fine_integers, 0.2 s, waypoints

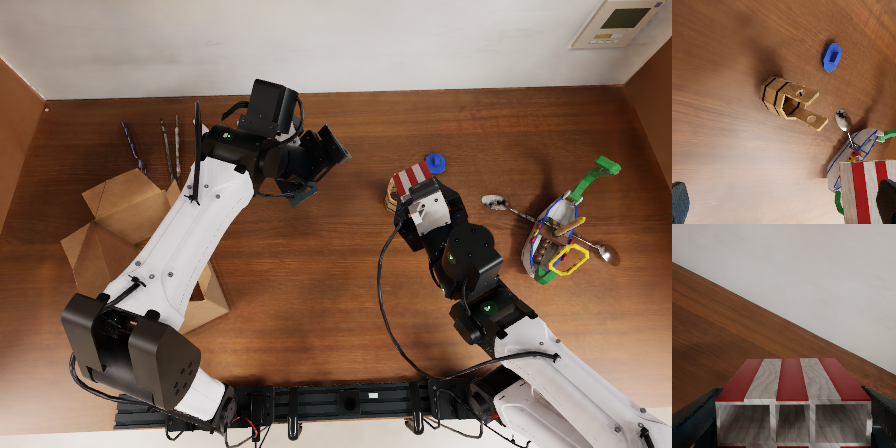R 345 -125 226, 95 18 -25, 26 -88 39, 66. L 394 30 219, 28 -57 -77, 35 -69 63, 89. Camera 67 31 793, 36 -2 -93, -3 -100 0
34519,-12535,22570,22648,7024,18337,6607,39448,3007,21871,23988,5688,1906,8880

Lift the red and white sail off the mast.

34383,-9669,21569,21115,8517,18957,6112,39351,2895,21663,24005,5666,1828,8997
